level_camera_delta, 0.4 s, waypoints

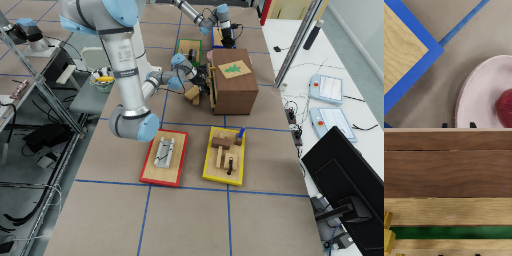R 118 916 934, 61 79 2, 1 1 -100, 40. L 319 944 1428, 30 89 -34, 60 -46 -65, 30. Camera 1006, 1 82 57, 100 -1 0

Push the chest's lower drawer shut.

R511500500500500500499 L500499500500500500499
